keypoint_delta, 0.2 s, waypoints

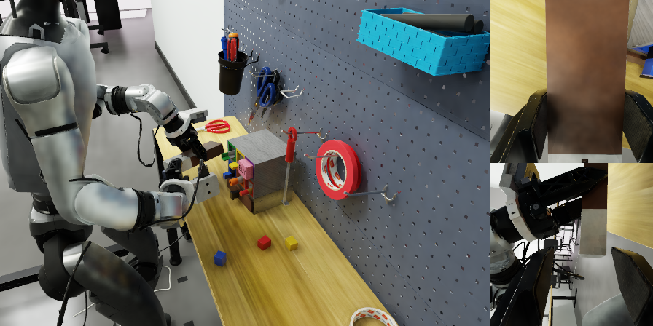R -148 493 727, -4 9 99, 14 99 -9, 47. L -119 518 828, 44 89 11, 67 -25 -70, 51. Camera 605, 0 55 84, 100 0 0

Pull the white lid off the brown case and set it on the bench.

R494508511496507503500514496 L500498500495501510512496492
